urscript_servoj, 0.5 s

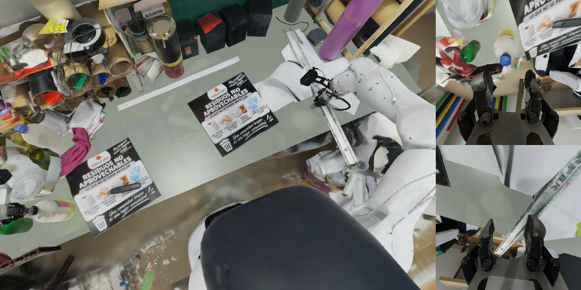R joints 29 -32 -64 -61 16 -30 44, 438 -538 72, 13 10 -99, 39 -92 -4, 67. L joints -37 -27 48 -55 -19 -31 -78, 418 595 233, 0 0 -100, -25 -97 0, 63. Camera 196 25 991, 24 -10 -97, -39 -92 0
servoj([0.5001, -0.5522, -1.1109, -1.0625, 0.2723, -0.5277, 0.7725]) # right
rq_move(113) # right
servoj([-0.6390, -0.4642, 0.8429, -0.9680, -0.3310, -0.5453, -1.3622]) # left
rq_move(121) # left

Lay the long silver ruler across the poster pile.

servoj([0.3446, -0.5852, -1.0335, -0.8126, 0.5412, -0.3087, 0.9258]) # right
rq_move(93) # right
rq_move(124) # left
